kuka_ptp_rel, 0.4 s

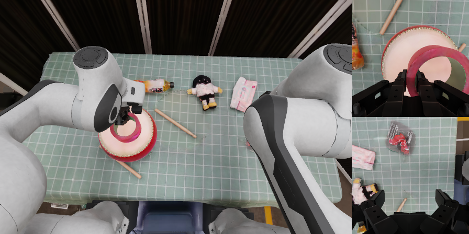R joints -1 -41 0 -153 -1 112 45, 328 -260 308, 0 -1 -100, -100 3 0, 85. L joints -1 -24 -11 -155 -6 131 37, 372 173 214, 0 0 -100, -100 -1 0, 14. Camera 131 -9 874, 35 1 -94, 6 -100 1

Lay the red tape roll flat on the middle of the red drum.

L: PTP_REL {A1 1.53, A2 3.70, A3 1.43, A4 0.30, A5 1.18, A6 3.28, A7 2.00}
L: GRIP(0.0)
